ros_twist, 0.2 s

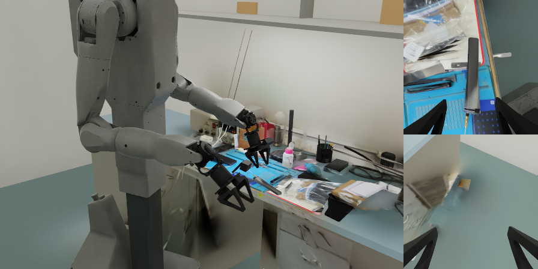R 593 -297 226, 78 -8 -62, 0 -99 13, 89. L 471 276 108, 45 -24 -86, -48 -87 -1, 60. Base. Camera 955 -1396 879, -40 85 -34, 90 43 0

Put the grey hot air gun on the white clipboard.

right_twist: {linear: {x: 0.000, y: 0.000, z: 0.000}, angular: {x: 0.00, y: 0.00, z: 0.00}}
right_gripper: {position: 0.089}
left_twist: {linear: {x: -0.021, y: -0.003, z: -0.021}, angular: {x: -0.01, y: 0.05, z: -0.10}}
left_gripper: {position: 0.060}
cmd_vel: {linear: {x: 0.000, y: 0.000}, angular: {z: 0.00}}
